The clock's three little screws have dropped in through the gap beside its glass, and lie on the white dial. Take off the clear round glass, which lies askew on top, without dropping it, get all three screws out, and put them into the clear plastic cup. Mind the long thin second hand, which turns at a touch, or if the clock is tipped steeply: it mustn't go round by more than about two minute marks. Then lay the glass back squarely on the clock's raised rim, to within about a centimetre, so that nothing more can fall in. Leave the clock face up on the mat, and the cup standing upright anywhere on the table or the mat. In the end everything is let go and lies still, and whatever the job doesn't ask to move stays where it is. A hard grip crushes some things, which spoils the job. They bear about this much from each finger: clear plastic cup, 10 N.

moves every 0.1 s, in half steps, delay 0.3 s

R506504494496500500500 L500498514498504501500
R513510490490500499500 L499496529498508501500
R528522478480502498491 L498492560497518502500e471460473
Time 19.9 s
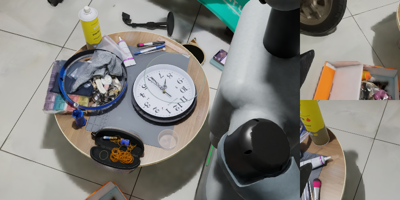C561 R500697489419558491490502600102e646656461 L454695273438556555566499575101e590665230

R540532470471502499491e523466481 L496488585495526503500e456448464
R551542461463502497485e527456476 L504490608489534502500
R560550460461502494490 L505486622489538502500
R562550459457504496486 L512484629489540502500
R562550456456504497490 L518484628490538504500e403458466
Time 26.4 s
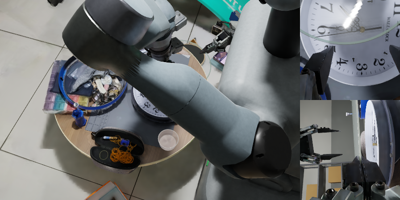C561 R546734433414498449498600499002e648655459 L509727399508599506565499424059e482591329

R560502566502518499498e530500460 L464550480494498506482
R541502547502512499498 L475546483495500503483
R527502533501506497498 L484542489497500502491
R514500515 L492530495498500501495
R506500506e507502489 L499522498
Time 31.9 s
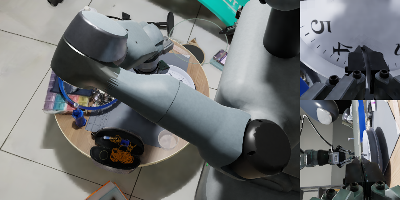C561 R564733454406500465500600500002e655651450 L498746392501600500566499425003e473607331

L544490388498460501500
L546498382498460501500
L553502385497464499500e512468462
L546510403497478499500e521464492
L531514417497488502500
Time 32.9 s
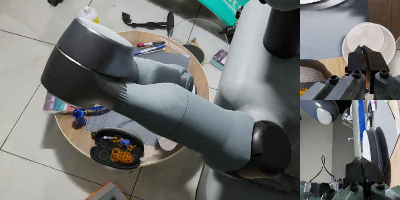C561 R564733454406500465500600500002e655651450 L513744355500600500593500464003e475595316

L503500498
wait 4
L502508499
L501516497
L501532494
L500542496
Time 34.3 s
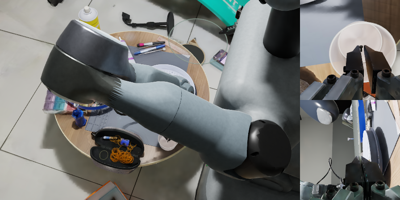C561 R564733454406500465500600500002e655651450 L515752353501600500593499463009e472602321

hold
hold
hold
hold
L500486500
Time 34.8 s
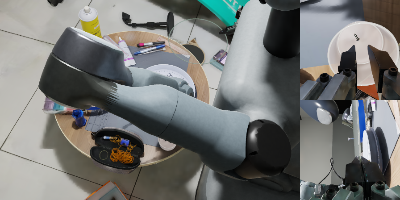C561 R564733454406500465500600500002e655651450 L515753353501600500593499463015e471604319

L500474500
L500452507500498500500
L499438510500496500500
L492450540501484502500
L490470560501474502500
L483486586502468503500
L479494595501462502500
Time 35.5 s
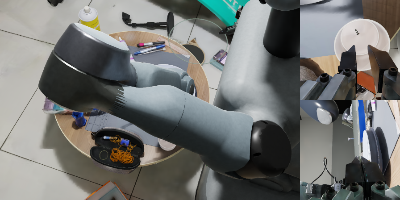C561 R564733454406500465500600500002e655651450 L515744354502600499594498467015e474597316

L481498602503462501500
L481498599504462502500
L485508575503472501500e484542527
L488518552501482502500e469558510
L500522523501490497500
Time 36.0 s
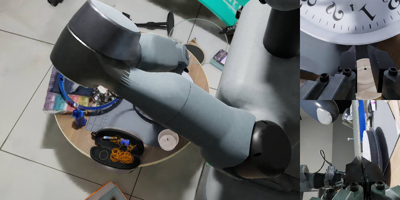C561 R564733454406500465500600500002e655651450 L512741374501600499600499499015e477597325

L504518510
L501510502
Le489520493
Le489516493
hold
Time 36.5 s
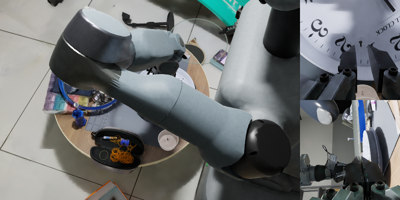C561 R564733454406500465500600500002e655651450 L510744383501600501599499510015e473605329

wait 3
L502504499
L502508499
L502510496
L501510497e480536487
L499510498e476542484
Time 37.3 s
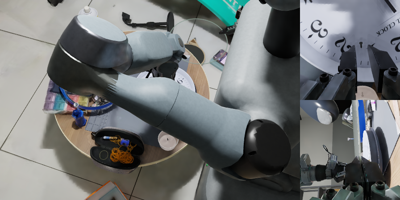C561 R564733454406500465500600500002e655651450 L510745383501600501599499510015e471607328

L506510501
L503508501
L500510500
L499512498e489528493
L499510498e488530491
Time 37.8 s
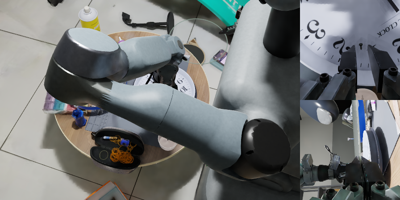C561 R564733454406500465500600500002e655651450 L510747382501600501599499510015e469613326

L503506501
L501504502
hold
L499502498
L499504498e494516494
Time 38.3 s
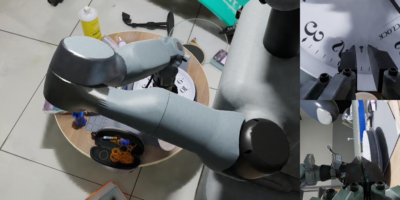C561 R564733454406500465500600500002e655651450 L510749382501600501599499510015e467617325

L499504498e492518495
L500500500
hold
hold
hold
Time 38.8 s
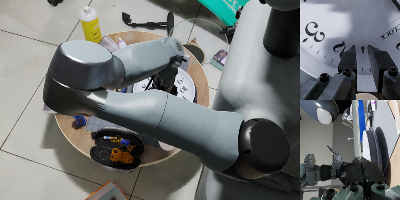C561 R564733454406500465500600500002e655651450 L510750382501600501599499510015e466619325

L500502500500500500495
L500502500500500500495
L500502500500500500495
L497500499500500500495
L499500498500500500495
L500500500500500500495
hold
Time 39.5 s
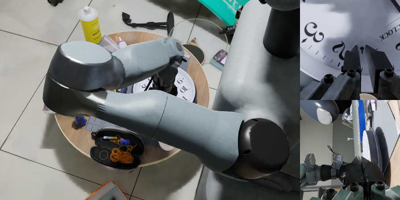C561 R564733454406500465500600500002e655651450 L510750382501600501599499510008e466619324

hold
L502492499
L502484499500500500508
L501470494
L501460490
L505462462501506502500
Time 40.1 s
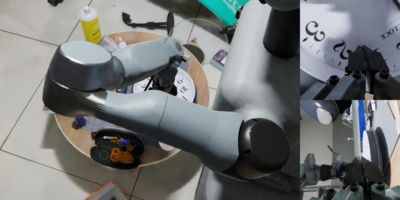C561 R564733454406500465500600500002e655651450 L510749382501600501599499511003e466618323

L511470434501510502500
L520484403498510501500
L521496390497512499500e506466437
L520508400497508499500e508470453
L515514415497504499500
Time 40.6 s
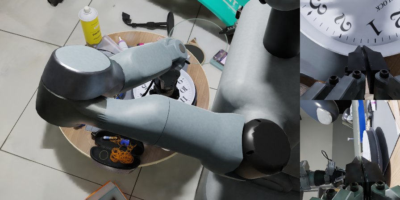C561 R564733454406500465500600500002e655651450 L511741373500600501600500507003e466612315

L513514442
L512512462e507486500
L507506484e507482512
L499502491
hold
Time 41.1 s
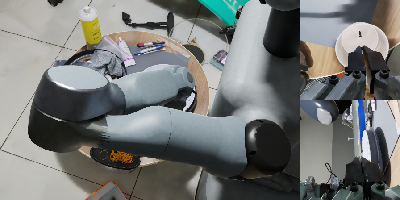C561 R564733454406500465500600500002e655651450 L514744354501600501600499502003e467609304

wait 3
L500508500
L500516500
L499530498
L497542499e491526527
L499538498500500500514e493524526
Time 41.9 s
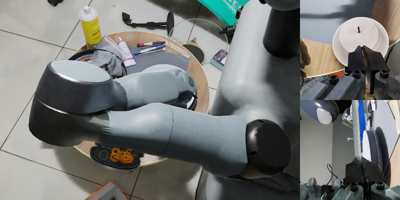C561 R564733454406500465500600500002e655651450 L515745353501600500600499502003e467608306

L500526496500500500512
L501512497500500500509
L500506500
L497502502
hold
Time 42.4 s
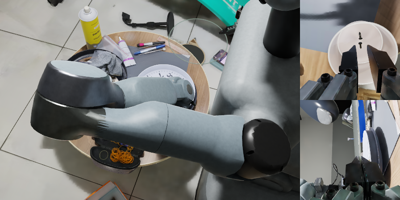C561 R564733454406500465500600500002e655651450 L515752353501600501600499502014e466612310

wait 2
L498486501
L500472500
L502450511500498500500
L504436518500496500500
L507450557503490501500
L513472586503482501500
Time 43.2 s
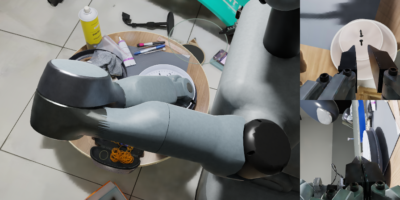C561 R564733454406500465500600500002e655651450 L514749352501600500600499502015e467610311

L513488612504478502500
L514494621504476502500
L516496624503474501500e494556574
L517496626503472501500e467616549
L524504626509478499500
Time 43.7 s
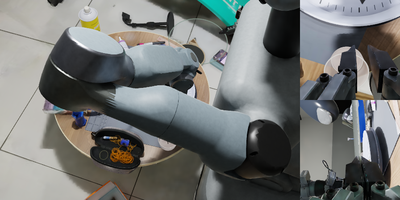C561 R564733454406500465500600500002e655651450 L518741369501600500598499517015e471605320

L524506580510490496500
L507500526e509494518
Le506486506
hold
hold
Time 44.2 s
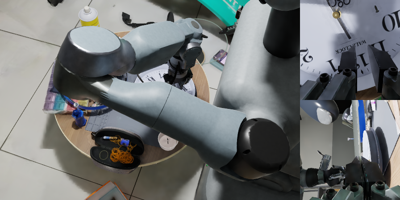C561 R564733454406500465500600500002e655651450 L521741393500600504594499533015e469620333

hold
L502502503
L503502508500498500500
L501502509e480558491
L502502511498496501500e478572488
L510502513
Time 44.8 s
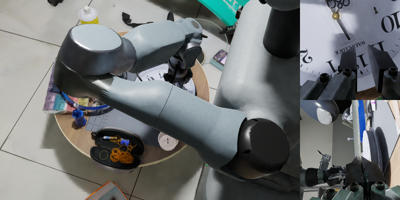C561 R564733454406500465500600500002e655651450 L521741393500600504594499534015e469620334

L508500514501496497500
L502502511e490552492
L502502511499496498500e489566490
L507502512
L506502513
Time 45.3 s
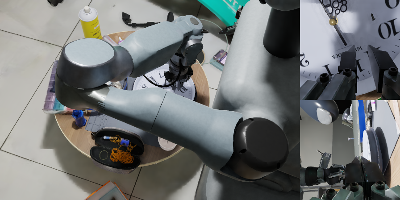C561 R564733454406500465500600500002e655651450 L522742396499600503593500536015e466630333

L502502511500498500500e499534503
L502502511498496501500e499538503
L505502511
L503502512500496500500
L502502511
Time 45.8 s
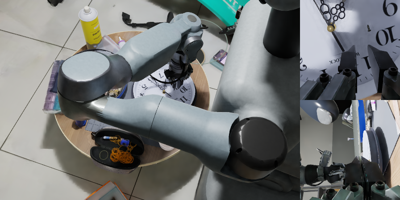C561 R564733454406500465500600500002e655651450 L522743398499600502592500538015e465639333

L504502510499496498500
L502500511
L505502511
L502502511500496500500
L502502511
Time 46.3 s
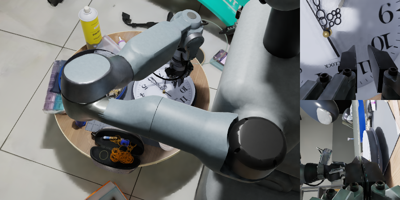C561 R564733454406500465500600500002e655651450 L523743400500600501591500541015e466644334

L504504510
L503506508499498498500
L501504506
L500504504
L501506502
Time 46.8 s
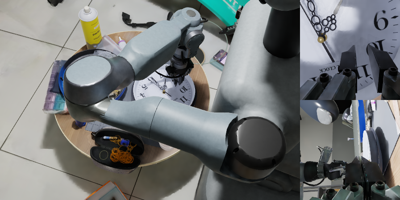C561 R564733454406500465500600500002e655651450 L523744402500600501590500543015e466647335

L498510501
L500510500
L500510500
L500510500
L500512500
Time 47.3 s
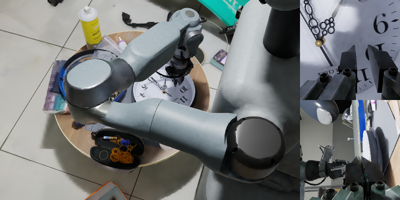C561 R564733454406500465500600500002e655651450 L523745403501600501590499543015e466650335

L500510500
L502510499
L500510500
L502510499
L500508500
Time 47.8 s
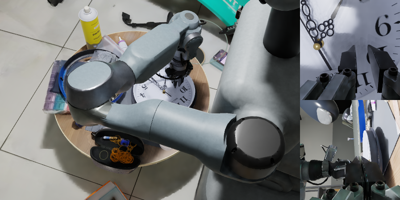C561 R564733454406500465500600500002e655651450 L523748403500600501590499543015e466652335

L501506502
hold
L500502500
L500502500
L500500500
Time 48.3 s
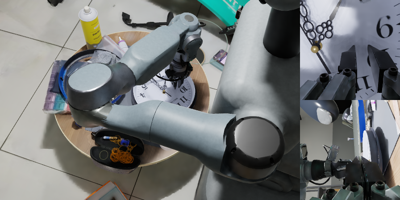C561 R564733454406500465500600500002e655651450 L523750403501600501590499543015e467654335

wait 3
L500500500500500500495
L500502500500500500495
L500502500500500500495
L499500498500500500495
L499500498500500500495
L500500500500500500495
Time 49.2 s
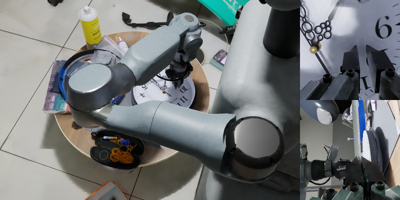C561 R564733454406500465500600500002e655651450 L524750403501600501590499543010e467654335

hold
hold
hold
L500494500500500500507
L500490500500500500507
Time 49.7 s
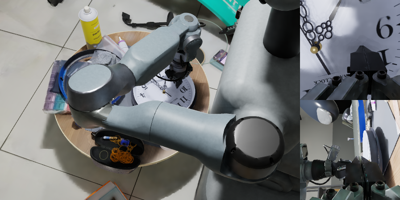C561 R564733454406500465500600500002e655651450 L523750403501600501590499544000e467654335

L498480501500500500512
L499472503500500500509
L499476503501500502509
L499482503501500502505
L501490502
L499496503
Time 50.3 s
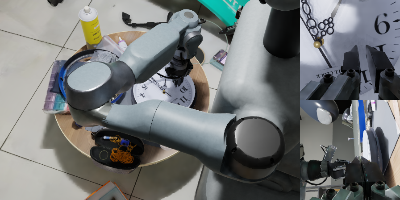C561 R564733454406500465500600500002e655651450 L523746403501600500590499544011e466652335

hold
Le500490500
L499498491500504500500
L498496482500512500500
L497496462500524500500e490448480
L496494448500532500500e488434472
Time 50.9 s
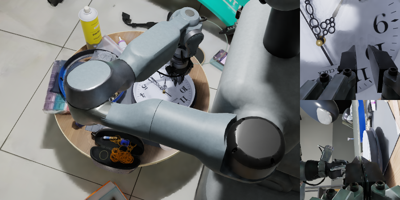C561 R564733454406500465500600500002e655651450 L523745403500600500590500543014e466650335

L488492435499538503500
L493494432500540500500
L499494434499540498500e490458457
L500494436499538498500e500420474
L494494452499526503500
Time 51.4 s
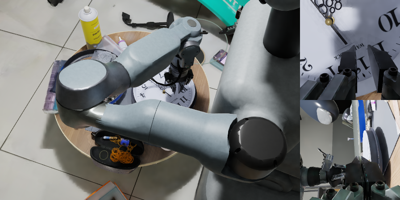C561 R564733454406500465500600500002e655651450 L522743392500600501598500518014e464641329

L493496462498516504500
L498498482500510500500e510450505
L496498493e508470505
L496500498
hold
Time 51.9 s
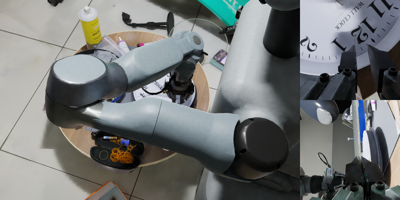C561 R564733454406500465500600500002e655651450 L522742381501600501600499494014e463628323

hold
L502504499
L502508499
L502510499e507486515
L500508500e511478517
L494506501
L494508501
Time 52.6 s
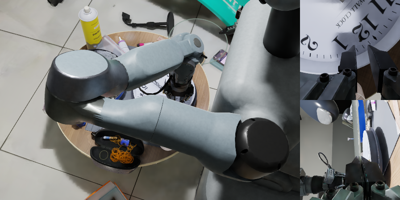C561 R564733454406500465500600500002e655651450 L522743380501600501600499493014e464625324

L498510501
L500510500e505494511
L500510500e506490513
L494510501
L497510502
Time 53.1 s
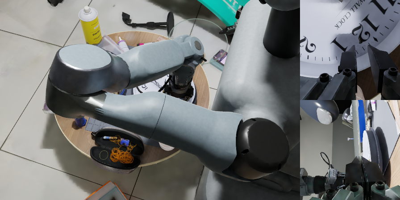C561 R564733454406500465500600500002e655651450 L522745380501600501600499493014e465623326

L498510501
L498510501
L498512501
L500512500
L500508500
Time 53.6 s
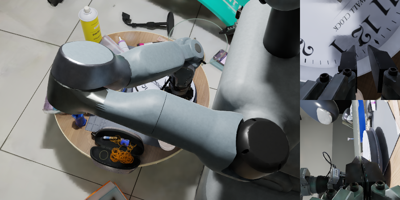C561 R564733454406500465500600500002e655651450 L522747380501600501600499493014e466623328

L499504503e503496508
L499504503e504494510
L497502502
L496502500
L497502502
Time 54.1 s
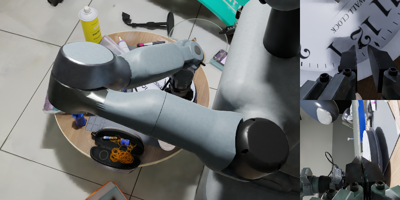C561 R564733454406500465500600500002e655651450 L522749380501600500600499493014e466624329

L500500500
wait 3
L500500500500500500495
L500502500500500500495
L500502500500500500495
L500500500500500500495
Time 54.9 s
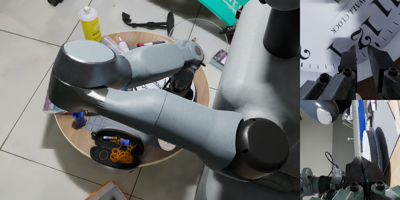C561 R564733454406500465500600500002e655651450 L522750380501600501600499493014e466624329

L500500500500500500495
L500500500500500500495
hold
hold
L500492500
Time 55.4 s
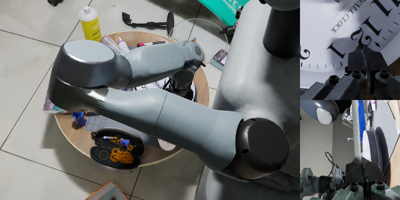C561 R564733454406500465500600500002e655651450 L522750380501600501600499493003e466624329

L500486500500500500508
L498470497500502500500
L495460492500504500500
L488462465500516500500
L482470441500528500500
L479484414500532500500e528402450
